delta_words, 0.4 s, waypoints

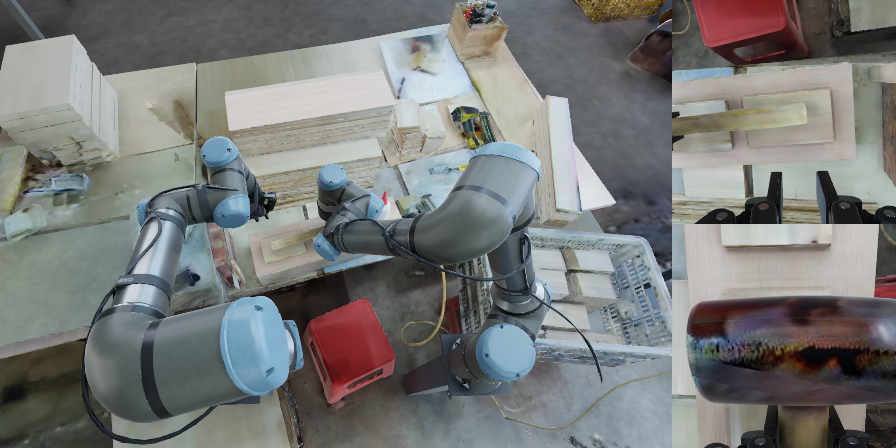R -24 1080 561, -1 100 0, 31 0 -95, 31. L -224 907 514, 10 99 2, -97 10 -23, 26. Camera 1242, 0 88 47, 100 0 0

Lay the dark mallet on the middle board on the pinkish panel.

R left 14 down 27 away 15 tipaway 0 close 14 L right 0 tipaway 0 close 1
